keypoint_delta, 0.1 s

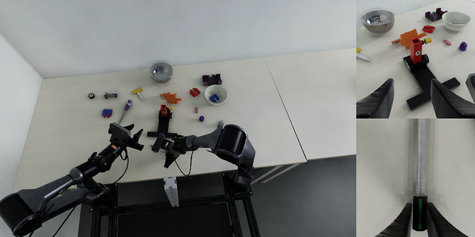R -50 976 323, -21 97 14, 43 -4 90, 15. L -196 806 378, 43 45 78, 86 6 -50, 41. Camera 998, -1 88 47, 100 1 0

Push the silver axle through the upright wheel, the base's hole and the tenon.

R504505499511501510498503483 L500500500504501498496500502
